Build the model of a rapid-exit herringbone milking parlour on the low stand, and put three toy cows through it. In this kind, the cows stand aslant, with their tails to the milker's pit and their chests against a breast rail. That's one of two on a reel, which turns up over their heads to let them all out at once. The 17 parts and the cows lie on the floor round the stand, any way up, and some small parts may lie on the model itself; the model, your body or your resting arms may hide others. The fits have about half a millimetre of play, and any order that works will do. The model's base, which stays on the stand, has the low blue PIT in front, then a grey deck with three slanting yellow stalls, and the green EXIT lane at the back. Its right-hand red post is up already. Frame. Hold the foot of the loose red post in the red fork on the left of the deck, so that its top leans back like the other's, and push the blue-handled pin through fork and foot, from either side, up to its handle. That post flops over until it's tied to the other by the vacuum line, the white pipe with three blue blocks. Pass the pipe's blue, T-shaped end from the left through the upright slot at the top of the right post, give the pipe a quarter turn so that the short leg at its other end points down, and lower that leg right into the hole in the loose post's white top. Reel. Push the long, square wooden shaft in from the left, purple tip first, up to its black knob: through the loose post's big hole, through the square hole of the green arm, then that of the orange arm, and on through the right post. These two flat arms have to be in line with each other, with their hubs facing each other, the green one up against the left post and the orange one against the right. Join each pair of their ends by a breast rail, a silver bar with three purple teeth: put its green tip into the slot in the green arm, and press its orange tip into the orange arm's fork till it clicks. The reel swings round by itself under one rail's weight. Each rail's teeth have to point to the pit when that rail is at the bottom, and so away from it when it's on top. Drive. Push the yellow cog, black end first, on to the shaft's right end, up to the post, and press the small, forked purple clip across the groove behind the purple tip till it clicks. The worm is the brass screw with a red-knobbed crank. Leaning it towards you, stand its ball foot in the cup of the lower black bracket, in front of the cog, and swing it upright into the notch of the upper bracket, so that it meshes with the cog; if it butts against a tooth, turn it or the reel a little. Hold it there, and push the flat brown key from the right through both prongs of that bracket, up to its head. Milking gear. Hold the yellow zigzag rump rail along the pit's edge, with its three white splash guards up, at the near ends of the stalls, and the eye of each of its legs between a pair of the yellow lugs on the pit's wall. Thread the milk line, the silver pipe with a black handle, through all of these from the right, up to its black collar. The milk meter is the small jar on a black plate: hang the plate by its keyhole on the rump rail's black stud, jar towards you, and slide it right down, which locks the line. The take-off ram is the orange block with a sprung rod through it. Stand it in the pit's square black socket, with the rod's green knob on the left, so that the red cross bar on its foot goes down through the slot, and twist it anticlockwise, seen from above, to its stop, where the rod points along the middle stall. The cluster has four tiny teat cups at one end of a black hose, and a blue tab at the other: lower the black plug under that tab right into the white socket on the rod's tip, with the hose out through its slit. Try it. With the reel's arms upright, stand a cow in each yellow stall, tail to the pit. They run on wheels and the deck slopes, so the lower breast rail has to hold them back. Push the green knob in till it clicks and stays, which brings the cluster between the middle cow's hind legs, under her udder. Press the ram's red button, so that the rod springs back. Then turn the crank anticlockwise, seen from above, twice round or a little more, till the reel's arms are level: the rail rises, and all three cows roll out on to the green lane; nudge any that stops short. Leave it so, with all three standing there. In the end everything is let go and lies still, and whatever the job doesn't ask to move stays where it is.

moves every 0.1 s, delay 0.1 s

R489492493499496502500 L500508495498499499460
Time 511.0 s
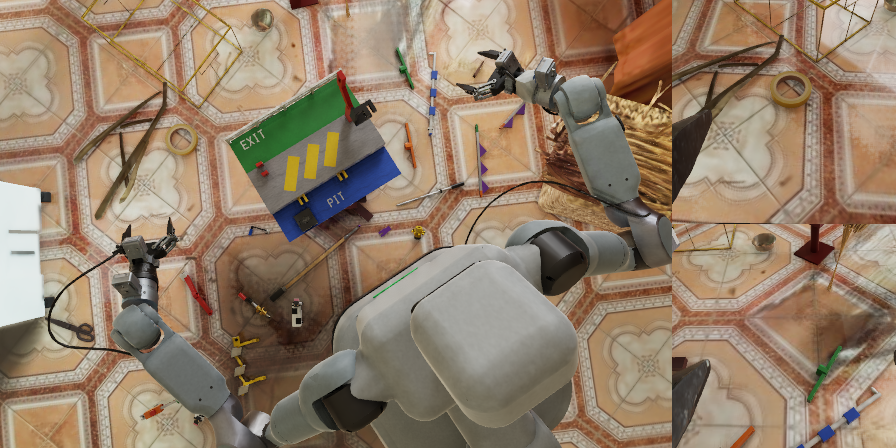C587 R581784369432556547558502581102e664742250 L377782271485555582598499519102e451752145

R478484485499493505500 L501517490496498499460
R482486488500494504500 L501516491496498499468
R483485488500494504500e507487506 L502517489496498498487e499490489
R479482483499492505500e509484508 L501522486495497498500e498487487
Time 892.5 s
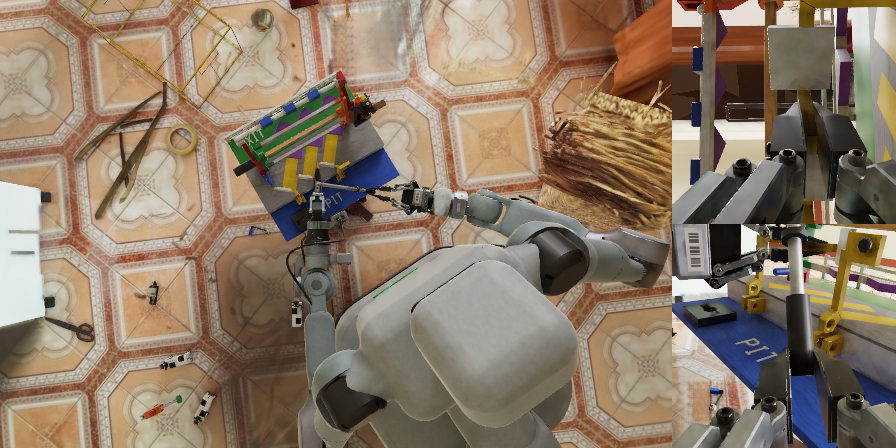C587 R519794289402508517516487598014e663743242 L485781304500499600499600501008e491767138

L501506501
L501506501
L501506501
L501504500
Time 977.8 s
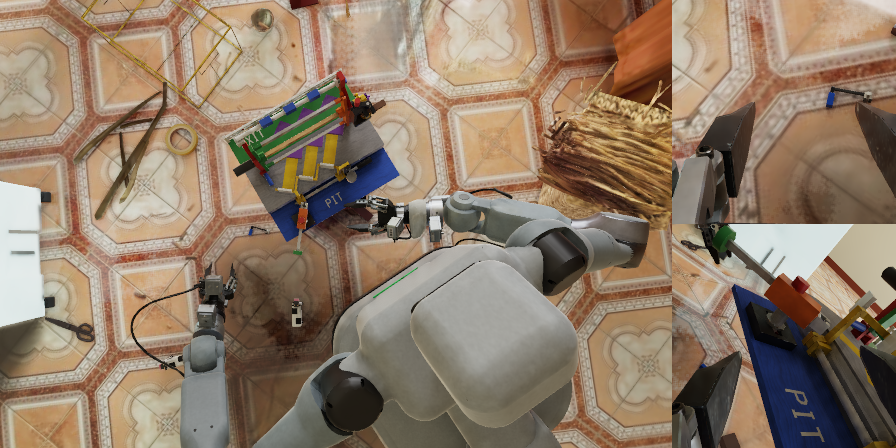C587 R503793272401515499489435576070e659749253 L414822241495571571600510498057e439702129

L466529471500495501500e520537489
L477535478501496499500e519542494
L490541488501498498500e517547501
L501545499501500496500e514550509
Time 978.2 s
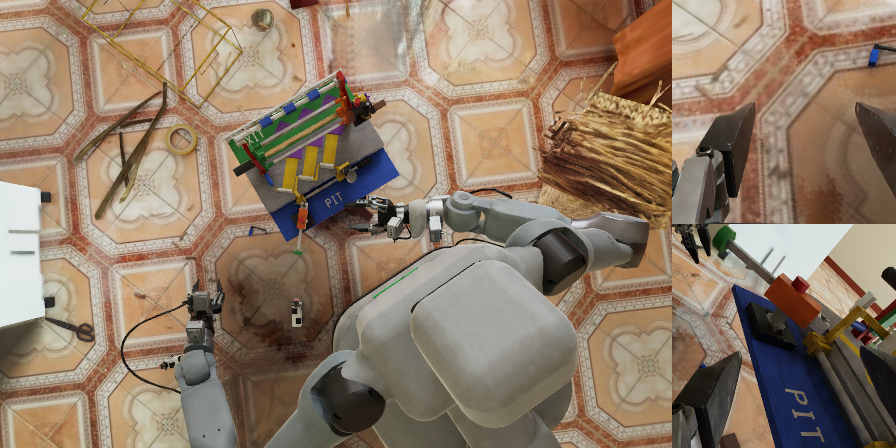C587 R503793272401515499489435576070e659749253 L401836228490571570599511504057e448719124

L511545512502502495500e510550516
L517544522502503495500e507548523
L523541531502505494500e504544528
L525535536502507495500e501540531
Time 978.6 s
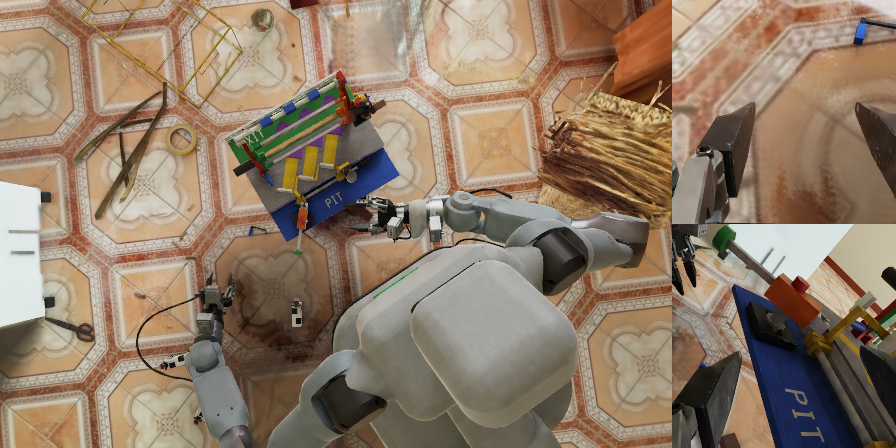C587 R503793272401515499489435576070e659749253 L408855234498570572600503499057e452738131

L524528538502508496500e499534532
L523522536501508496500e498527531
L519517532501507497500e497521527
L513511525501505499500e498514521
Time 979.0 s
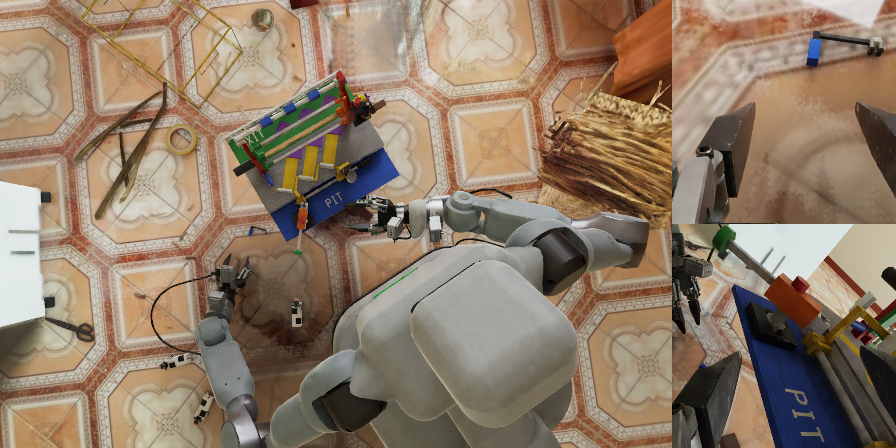C587 R503793272401515499489435576070e659749253 L418866248511568572599497488057e452751142

L508506515500503499500e499508512
L503502506e499503505
L500501502
hold
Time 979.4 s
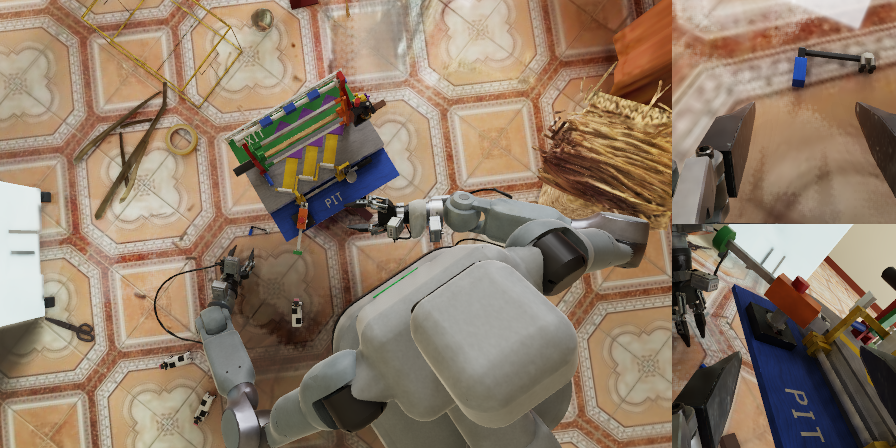C587 R503793272401515499489435576070e659749253 L421869253515568572599496484057e452754147

L500499502
L500499502
hold
hold
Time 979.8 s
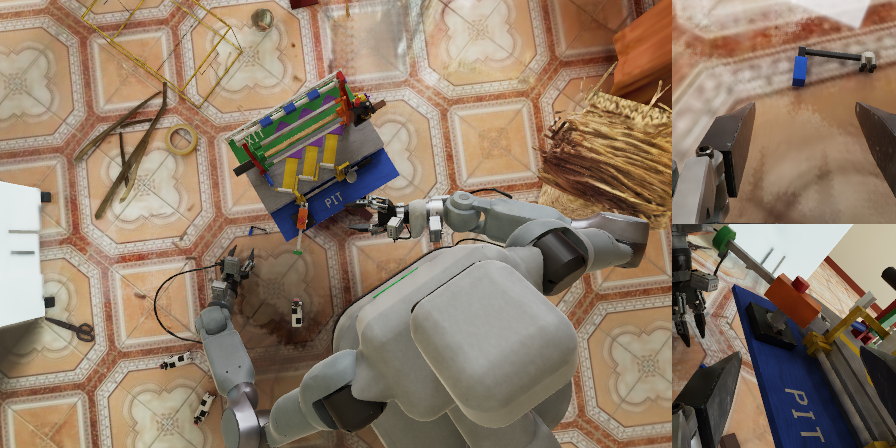C587 R503793272401515499489435576070e659749253 L421869253515568572599496484057e452754147

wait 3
L503498502497495499496
L506497504494490497500
L510493507493488495500
L509491508493486495500
L509490510493485495500
